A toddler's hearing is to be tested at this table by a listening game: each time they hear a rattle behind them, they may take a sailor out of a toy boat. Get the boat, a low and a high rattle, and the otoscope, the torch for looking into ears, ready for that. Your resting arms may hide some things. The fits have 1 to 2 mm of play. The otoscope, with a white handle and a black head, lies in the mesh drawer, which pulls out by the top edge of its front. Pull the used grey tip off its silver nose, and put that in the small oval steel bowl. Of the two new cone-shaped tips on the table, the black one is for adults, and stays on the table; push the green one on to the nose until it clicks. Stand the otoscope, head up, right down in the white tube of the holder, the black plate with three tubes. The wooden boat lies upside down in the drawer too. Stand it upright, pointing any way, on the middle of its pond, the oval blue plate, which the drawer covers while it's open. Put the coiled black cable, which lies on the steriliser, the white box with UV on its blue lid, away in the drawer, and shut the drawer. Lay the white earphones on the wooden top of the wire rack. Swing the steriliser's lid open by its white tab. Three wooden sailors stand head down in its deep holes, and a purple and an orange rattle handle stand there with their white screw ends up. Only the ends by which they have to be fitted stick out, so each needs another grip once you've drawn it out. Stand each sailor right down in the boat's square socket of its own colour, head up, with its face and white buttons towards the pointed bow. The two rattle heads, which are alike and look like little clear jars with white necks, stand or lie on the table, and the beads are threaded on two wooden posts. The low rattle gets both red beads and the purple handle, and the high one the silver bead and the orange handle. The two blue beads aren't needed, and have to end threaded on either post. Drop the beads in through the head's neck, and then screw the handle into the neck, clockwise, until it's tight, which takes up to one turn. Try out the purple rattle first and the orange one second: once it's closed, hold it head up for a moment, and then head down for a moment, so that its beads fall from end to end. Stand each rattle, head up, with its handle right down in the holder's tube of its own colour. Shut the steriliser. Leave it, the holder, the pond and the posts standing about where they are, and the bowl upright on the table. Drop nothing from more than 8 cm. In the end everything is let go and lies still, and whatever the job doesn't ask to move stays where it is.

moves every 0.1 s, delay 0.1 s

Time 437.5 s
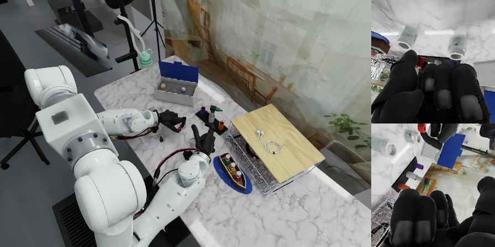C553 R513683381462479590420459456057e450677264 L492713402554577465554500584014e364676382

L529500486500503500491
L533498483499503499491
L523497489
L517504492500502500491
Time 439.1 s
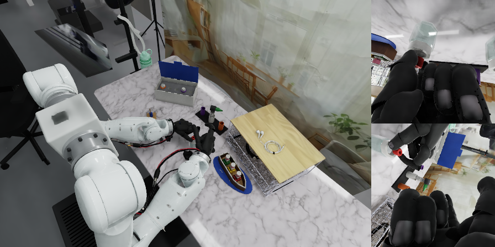C553 R513683381462479590420459456057e450677264 L509723395552577462559500581014e380681380

L502498499
L502498499
L502498499
L502498499
L501498500
hold
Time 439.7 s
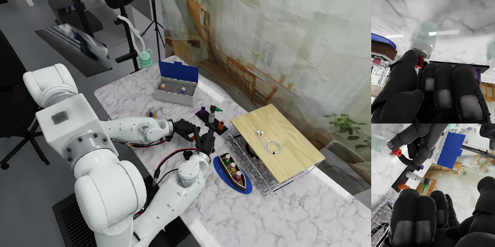C553 R513683381462479590420459456057e450677264 L509722394552576462559500581014e380681380

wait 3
L500500500500500500521
L500500500500500500521
L500500500500500500511
hold
hold
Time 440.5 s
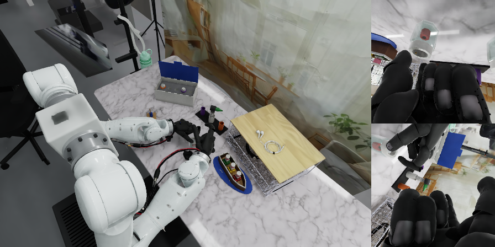C553 R513683381462479590420459456057e450677264 L509722394552576462559500581027e380681380

hold
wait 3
L499487501
L497474502
L484479510500498499500
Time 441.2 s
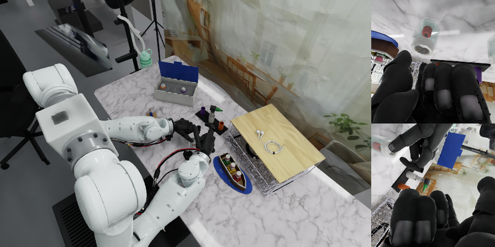C553 R513683381462479590420459456057e450677264 L509717394552576462559500581027e378680380

L471492515500497499500
L467501516500497501500
L468501516500497500500
L467501517500497500500
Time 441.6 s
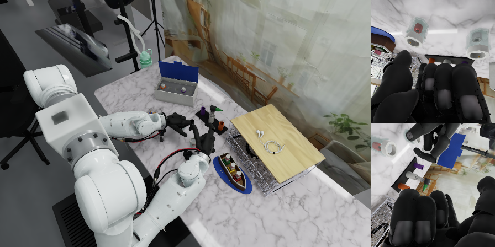C553 R513683381462479590420459456057e450677264 L500714399555575463556499583027e370678381

L465503517499497500500
L476503512
L475503512500497501500
L470501514500497500500
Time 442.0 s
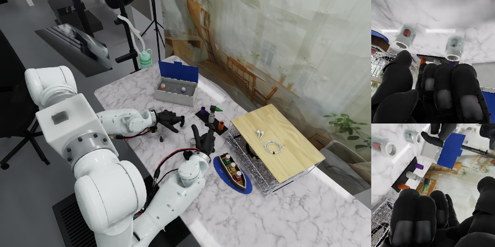C553 R513683381462479590420459456057e450677264 L487714405557574465553500585027e359674381

L465502517500497500500
L474503512
L475502512500498501500
L470501514499497500500
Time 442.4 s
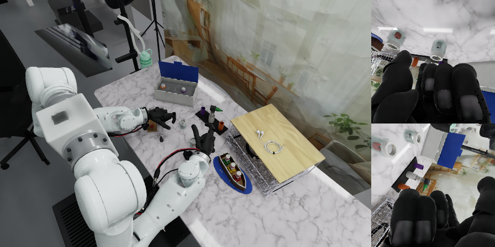C553 R513683381462479590420459456057e450677264 L477713411559573466550500587027e350669380

L465502517500496500500
L475503511
L475503511500498501500
L472501513499498500500
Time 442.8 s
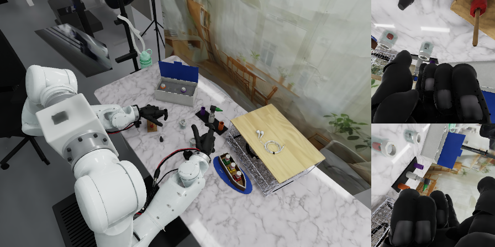C553 R513683381462479590420459456057e450677264 L466713416562572469546500589027e342663379

L471502514500497500500
L476502512
L485502506
L488502505500499501500
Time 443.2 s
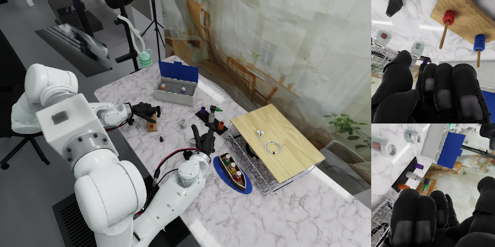C553 R513683381462479590420459456057e450677264 L457714420563572470543500590027e337658377

L488501505
L488501505
L490501504500499500500
L492501504
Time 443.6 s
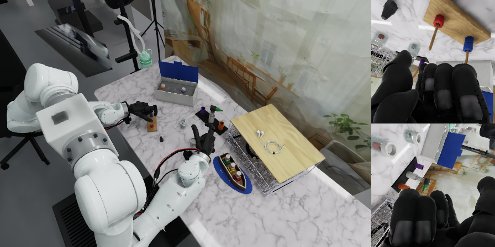C553 R513683381462479590420459456057e450677264 L453713422563572471542500591027e335656377

L492501503
L492502503
L492502503500499501500
L494502503
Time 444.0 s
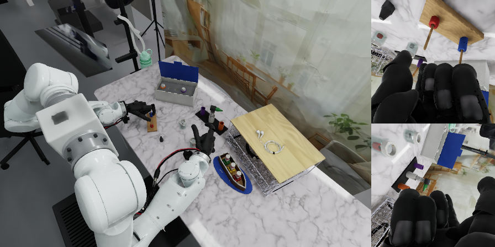C553 R513683381462479590420459456057e450677264 L450713423564572471542500591027e334654376

L497501501
hold
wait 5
L499511500
L499522501
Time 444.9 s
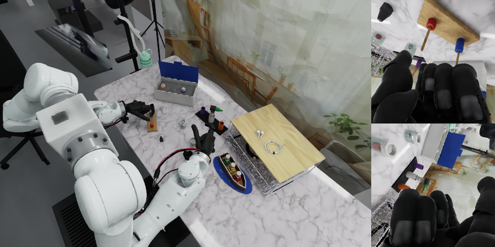C553 R513683381462479590420459456057e450677264 L449715424563572472541499591027e334654376

L499527500
L501525499
L501514499
L501512499
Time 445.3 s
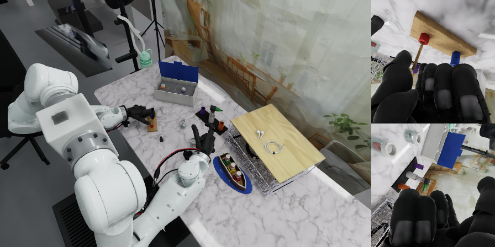C553 R513683381462479590420459456057e450677264 L449724424563572472541500591027e336657376

L502514499
L501516499
L501508499
L501506499
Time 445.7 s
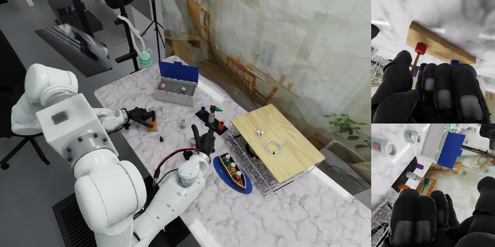C553 R513683381462479590420459456057e450677264 L449729424563572472541500591027e338659376

L502507499
L502509499
L502508499
L501507499
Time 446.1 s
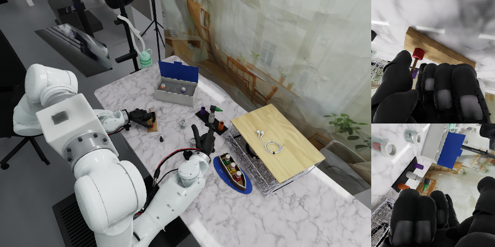C553 R513683381462479590420459456057e450677264 L449732424563572472541500591027e339660376

L501507499
L501505499
L502502499
L502501499
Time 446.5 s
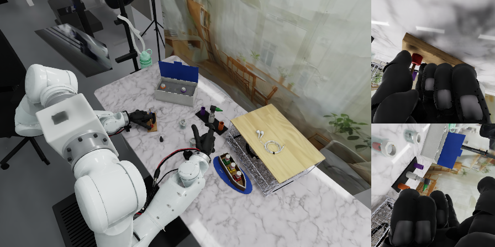C553 R513683381462479590420459456057e450677264 L449734424563572472541500591027e340661376

L501501498
L501500498
hold
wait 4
L500500500500500500471
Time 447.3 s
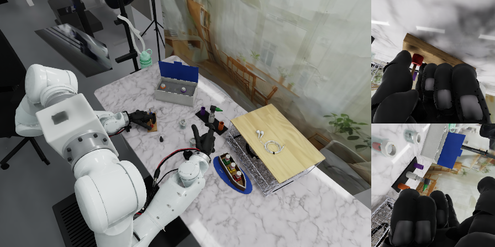C553 R513683381462479590420459456057e450677264 L449734424563572472541500591027e340661376

L500500500500500500471
L500500500500500500489
L500500500500500500489
L500500500500500500489
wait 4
L500493500
L500487500
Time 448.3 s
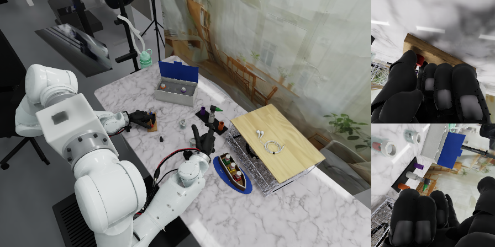C553 R513683381462479590420459456057e450677264 L449733424563572471541500591015e340661376

L499484501
L498483501
L498483501
L499484501
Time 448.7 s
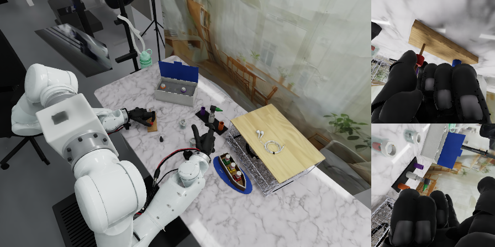C553 R513683381462479590420459456057e450677264 L450726424564572471541500591015e337659376

L499484501
L498483501
L498483501
L498484501
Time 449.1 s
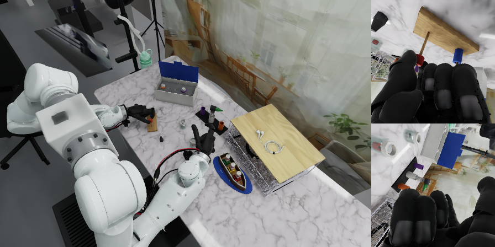C553 R513683381462479590420459456057e450677264 L449719424564572471541500591015e335656376

L502479500
L505475498
L517483491500502500490
L527495486500503500490
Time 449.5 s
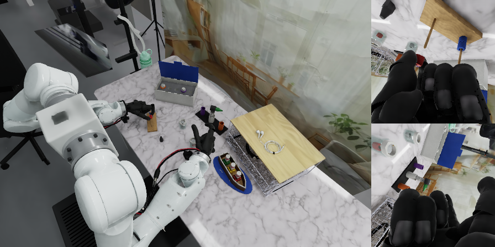C553 R513683381462479590420459456057e450677264 L452711422563572471542500591015e335655376

L533499483500504499490
L522499490
L521499490500502500490
L527501487500502500490
